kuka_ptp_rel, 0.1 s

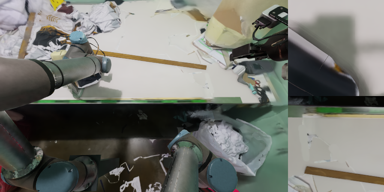R joints 45 -126 110 -94 -70 -41, 378 -361 433, 48 0 -88, 0 100 0, 87. L joints 77 -62 106 -134 -89 129, 599 301 22, 1 0 -100, 63 -78 0, 33. Camera 77 -1 771, 42 -3 -91, -2 -100 2

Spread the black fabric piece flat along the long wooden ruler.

R: GRIP(87.6)
L: GRIP(8.3)
